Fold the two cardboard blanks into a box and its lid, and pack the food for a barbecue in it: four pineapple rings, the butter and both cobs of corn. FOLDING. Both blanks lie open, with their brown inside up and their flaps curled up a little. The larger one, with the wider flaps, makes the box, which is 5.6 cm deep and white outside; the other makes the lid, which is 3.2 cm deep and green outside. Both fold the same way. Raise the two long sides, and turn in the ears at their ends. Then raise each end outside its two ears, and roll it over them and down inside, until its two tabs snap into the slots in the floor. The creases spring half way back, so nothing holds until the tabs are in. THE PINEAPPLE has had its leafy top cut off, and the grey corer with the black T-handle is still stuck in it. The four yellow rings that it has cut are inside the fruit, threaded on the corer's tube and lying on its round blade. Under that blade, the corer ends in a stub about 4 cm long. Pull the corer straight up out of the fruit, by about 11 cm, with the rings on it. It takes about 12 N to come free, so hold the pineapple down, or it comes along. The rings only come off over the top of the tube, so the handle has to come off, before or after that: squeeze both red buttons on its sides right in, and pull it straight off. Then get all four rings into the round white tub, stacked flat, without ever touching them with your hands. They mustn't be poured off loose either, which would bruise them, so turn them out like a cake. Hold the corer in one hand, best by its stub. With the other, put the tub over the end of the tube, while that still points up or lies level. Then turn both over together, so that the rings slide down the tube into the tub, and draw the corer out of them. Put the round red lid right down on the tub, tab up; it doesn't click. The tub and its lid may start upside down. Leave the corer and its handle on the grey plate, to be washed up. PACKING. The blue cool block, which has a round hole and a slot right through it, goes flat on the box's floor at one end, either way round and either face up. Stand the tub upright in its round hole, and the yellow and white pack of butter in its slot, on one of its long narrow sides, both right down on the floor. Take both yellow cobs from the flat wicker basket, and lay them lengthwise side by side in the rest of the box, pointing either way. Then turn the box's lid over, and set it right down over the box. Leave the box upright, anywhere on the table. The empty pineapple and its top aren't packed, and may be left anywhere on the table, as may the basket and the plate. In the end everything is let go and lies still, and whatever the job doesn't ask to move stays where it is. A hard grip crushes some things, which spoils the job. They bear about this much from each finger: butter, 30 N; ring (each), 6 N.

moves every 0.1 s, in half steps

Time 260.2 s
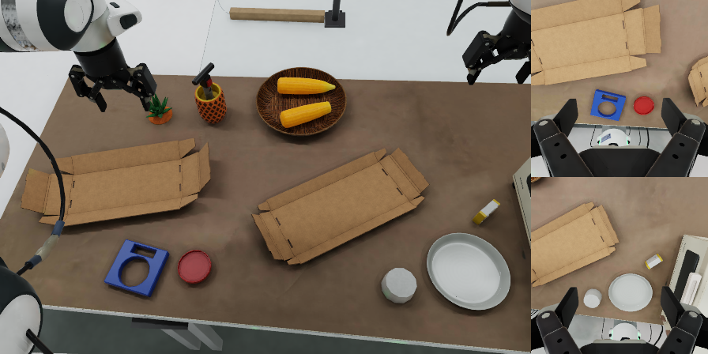C558 R597639379495600502600505500087e602596261 L421649382499600495600501497088e411593267

L527510491504506502478
L552520481506514503478
L574528472511518505480
L585532463513522507476
L582532460513522507479
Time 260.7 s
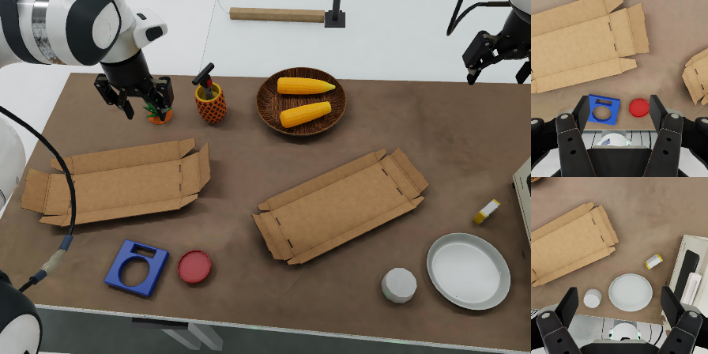C558 R597639379495600502600505500087e602596261 L432654379498600498599502487058e412593264

L578532456515522509479
L549522467513514507494
L547524467513514507483
L553526468513516509483
L565532465513518509485
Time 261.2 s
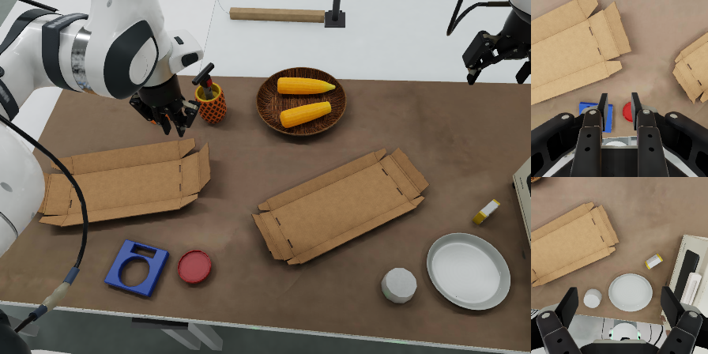C558 R597639379495600502600505500087e602596261 L445659374496600504597505476028e413593257

L553526470511516509500
L555526470513514509489
L557528470513516509489
L567532467515518509490
L554526472513514509500
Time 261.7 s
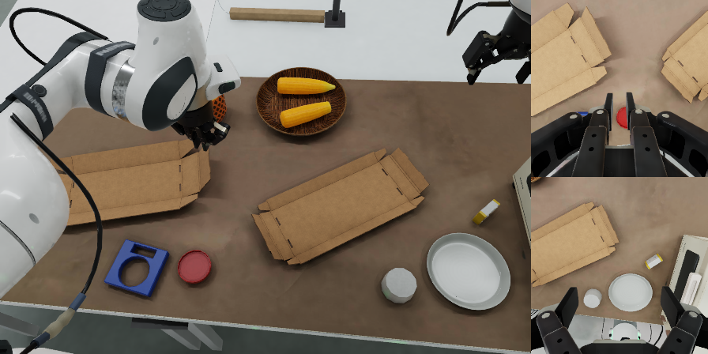C558 R597639379495600502600505500087e602596261 L459665369493599510593510465017e414593253

L554528472513512509500
L555530472513514509500
L565534471513516509500
L552528475511512509500
L554530474513514509500
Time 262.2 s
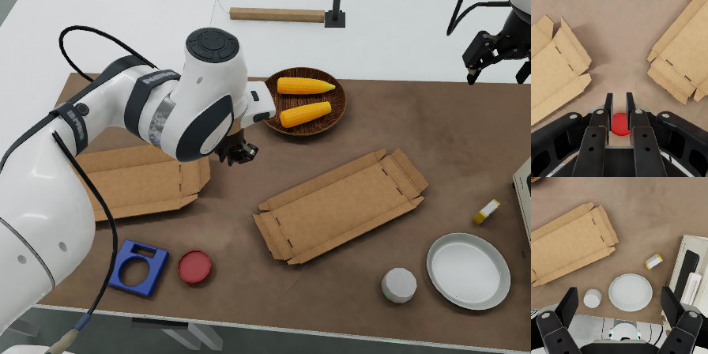C558 R597639379495600502600505500087e602596261 L471671364490598516588516456017e415593251

L558532476513514509500
L568538475513516509500
L556532480511512509500
L558536482511514509500
L563538484511514509500
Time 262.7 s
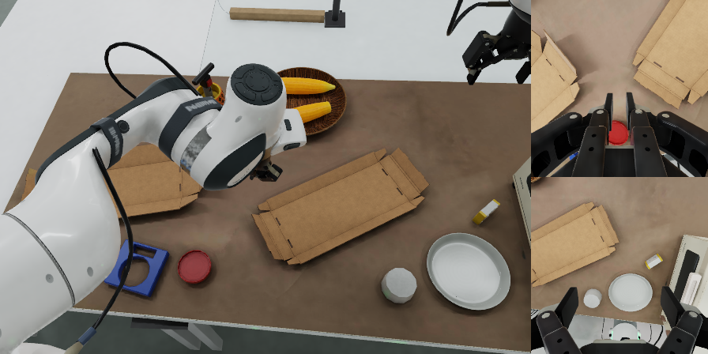C558 R597639379495600502600505500087e602596261 L481677359487597522583523449017e416593251

L572544481511516509500
L561536484509512507500
L563540484509514507500
L565542483509514509500
L572546481509516509500
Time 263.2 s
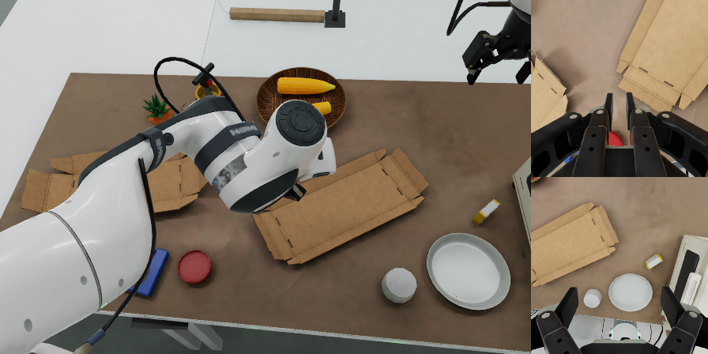C558 R597639379495600502600505500087e602596261 L492684355484595528576530442017e419593255

L563538484509512507500
L567538485509512507500
L571538487509514507500
L581544484509516509500
L569536489507512505500
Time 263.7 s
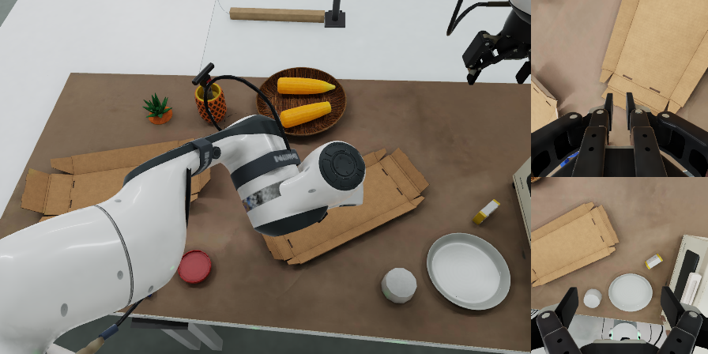C558 R597639379495600502600505500087e602596261 L503693350481592534567537436017e423594261

L573540489507512505500
L575542488507512507500
L585546485507514509500
L573538487505512508500
L571540487505510508500
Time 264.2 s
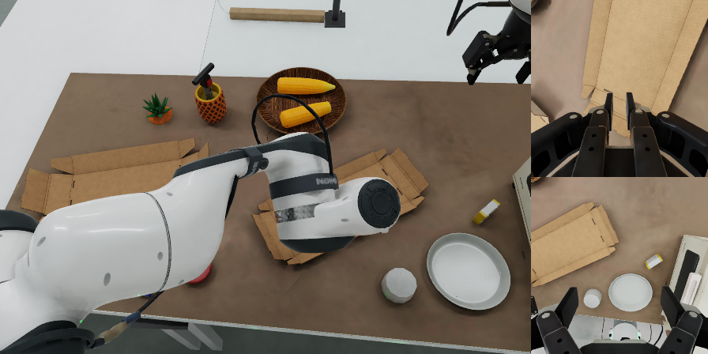C558 R597639379495600502600505500087e602596261 L517702346481590540558543431017e430597271

L571542487505510510500
L577546484507512511500
L565538485505508512500
L567542485505508512500
L571544487505510512500
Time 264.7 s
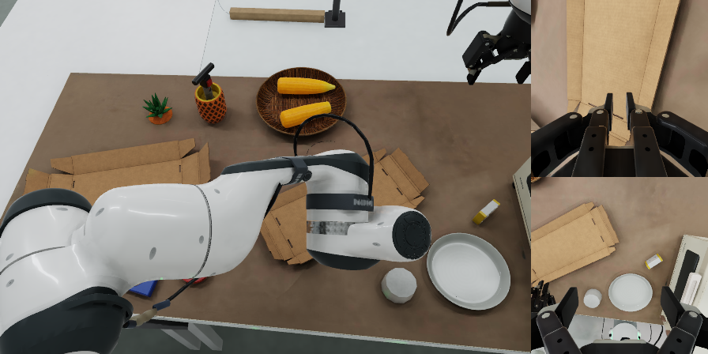C558 R597639379495600502600505500087e602596261 L528711342479587544549549428017e438602281

L575546486507512511500
L565540489507508509500
L559538492507506509500
L552530497507506509500
L546524501507504507500
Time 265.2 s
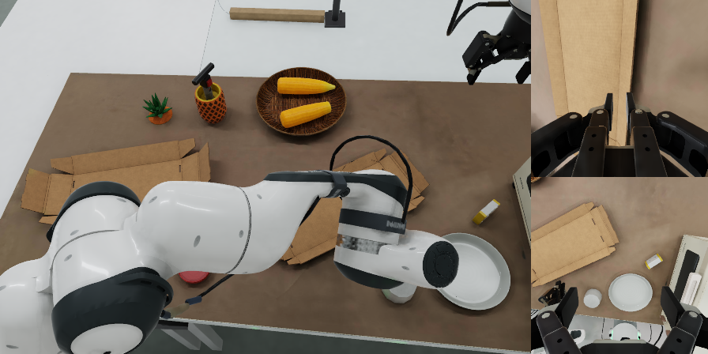C558 R597639379495600502600505500087e602596261 L538719338478585548540553425017e447609287

L540520502507504507500
L535516505507502505500
L529512505507502505500
L525508506507502505500
L523506506506500503500
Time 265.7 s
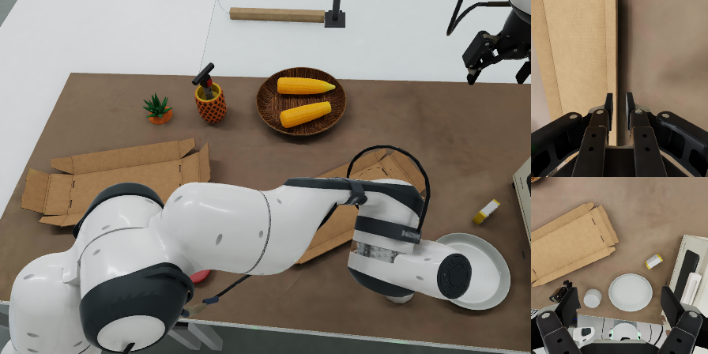C558 R597639379495600502600505500087e602596261 L543723336477584549537554425017e452613289

L522506504506500503500
L521506504506500503500
L517504506506500503500
L513500507506500503500
L509496509504498504500
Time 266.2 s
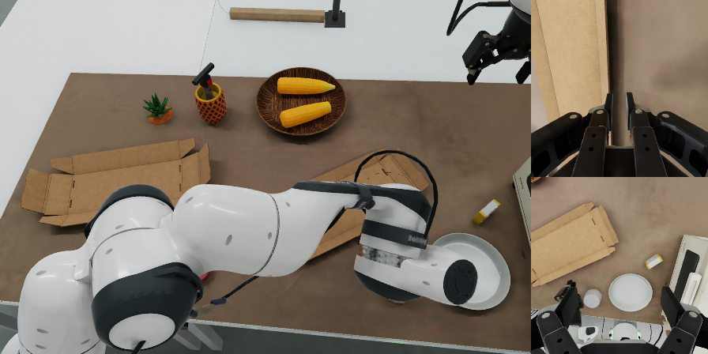C558 R597639379495600502600505500087e602596261 L545725336477583550535555424017e454615290

L507494509
L507494509
L505494508
L505496506
L504496504
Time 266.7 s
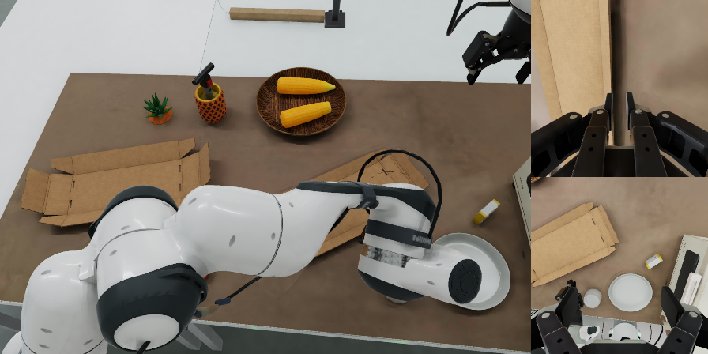C558 R597639379495600502600505500087e602596261 L546724336475582551535557425017e455616290

hold
hold
hold
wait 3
L495516509
L492530519
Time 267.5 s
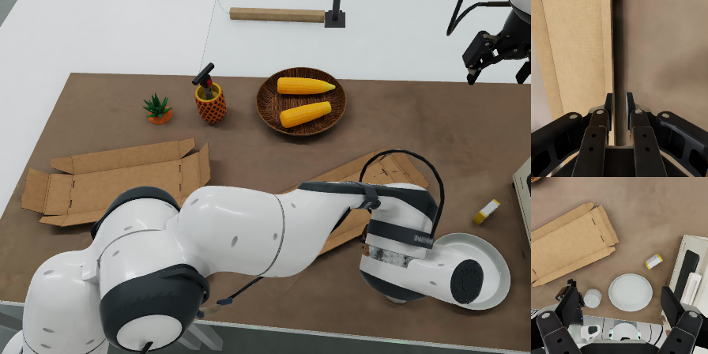C558 R597639379495600502600505500087e602596261 L546724337475582552535557426017e455616290

L489538527
L489540529
L494532521
L496522519
L498514516499502494500
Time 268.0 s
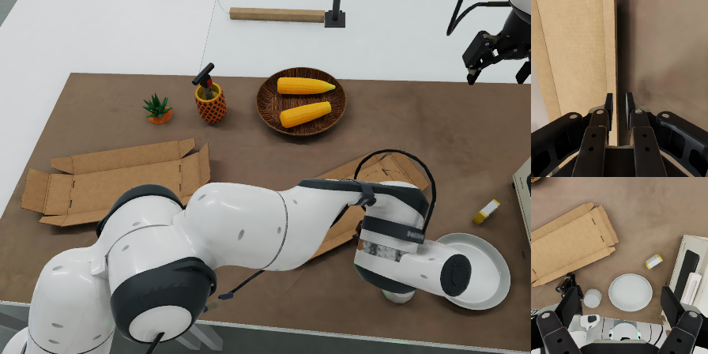C558 R597639379495600502600505500087e602596261 L543730342473581552534559427017e456619292

L498512516499502494500
L497510512499502494500
L495512511497502494500
L495512511497502494500
L493512513
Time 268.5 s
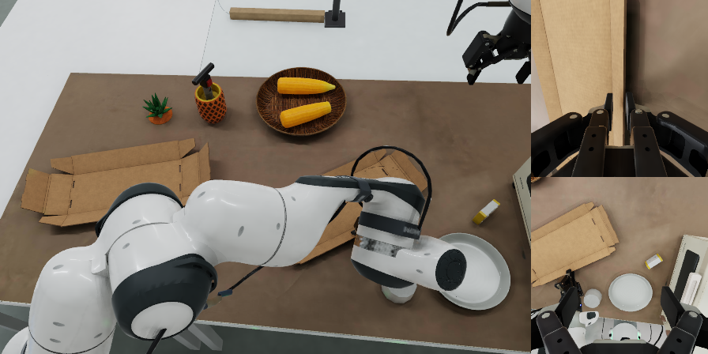C558 R597639379495600502600505500087e602596261 L543730345473581552535559427017e456619293

L491514513
L493512507
L494510503
L498508498498504496483
L498506498498504496483
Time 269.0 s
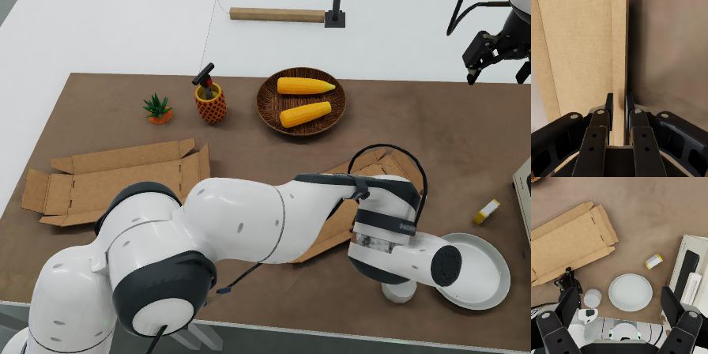C558 R597639379495600502600505500087e602596261 L542732347474581552535558427011e456619294

L496504498498502496484
L496502498498502498494
L496502496498502498494
L496502496498500500494
L496502496
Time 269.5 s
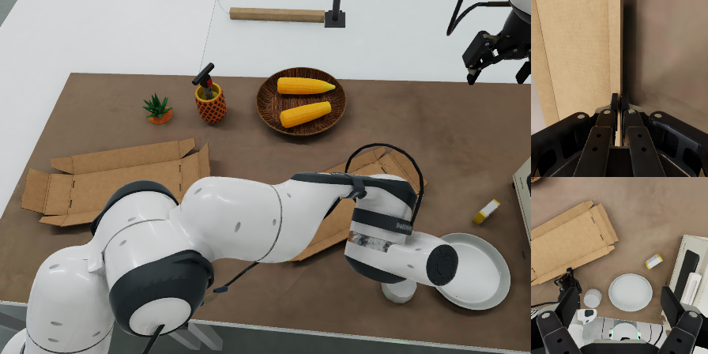C558 R597639379495600502600505500087e602596261 L542732347476582552535557426006e455619294

L496502496
L496502496
L496502496
L496502496
L496502496
L498502496
L498502496
L498502496
L498502496
L498502496
L498502496
R493528489500486500490 L488488501490504497495
R486554479502470498490 L479474508479510492495
R486556477502470498490 L479472508477510492495
R483566468504464498490 L474472505479516492495
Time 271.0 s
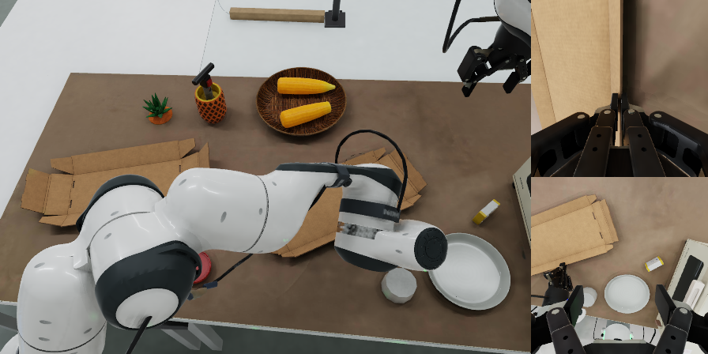C558 R595645378495600500599504511078e601595260 L539731348479586546534550420006e450616295

R482570460504458498491 L475474494483520492495
R486556463506466497491 L483478488487518493495
R486562459506462497491 L482478484487522495495
R486568457506458497492 L482476484485524495495
R488558463506464497492 L487478487489520495495
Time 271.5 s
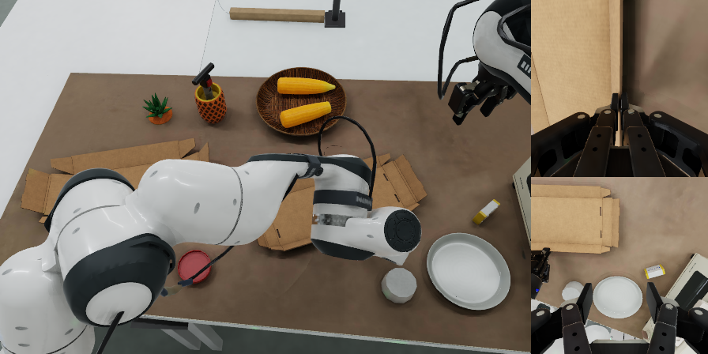C558 R592656374496600500595504531061e601594254 L535730347486591539526542413006e443611295

R486564459506462497500 L485476489487520493495
R486570459506458497500 L485478489485522493495
R488556465506464497500 L489478491487518495495
R488562461506462497500 L487476493481520494495
R486568461506458497500 L485478491475524494495
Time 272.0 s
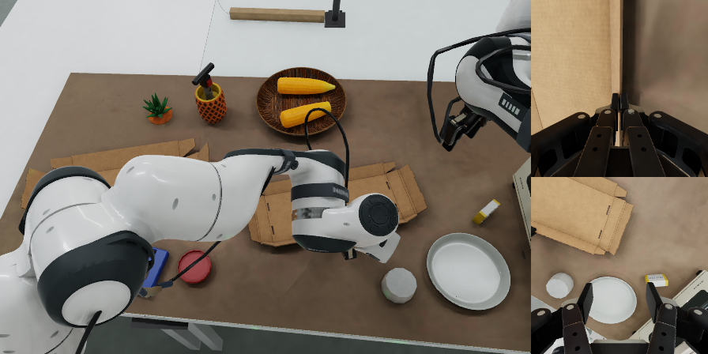C558 R589670368496600499585504553060e600593249 L531730345493595529515530406005e437607294

R489554467506464497500 L491478493479520494495
R486560463506460497500 L490480497477520494495
R486566461508456497500 L491482495471522495495
R489554467508464497500 L497482494475518494495
R488560465506462497500 L496482496473518495495
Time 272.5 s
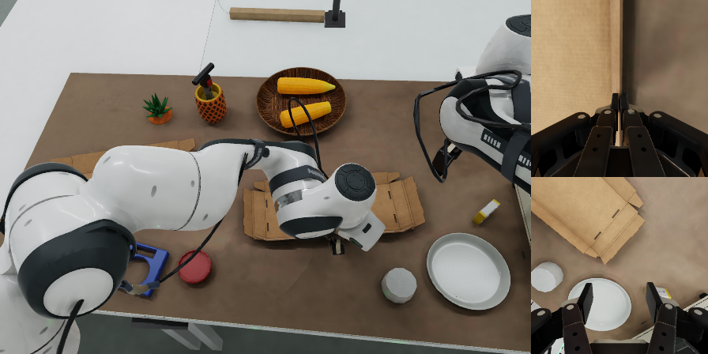C558 R586682364497600499572503570060e600593246 L526729344497599514505514401005e432606296

R486564463506458497500 L495484494469520495495
R491552469506464497500 L500486496474518497495
R489558467506460497500 L506488499481512496495
R486564465508456497500 L514488503490506497495
R491550471508464497500 L520486502494504499495
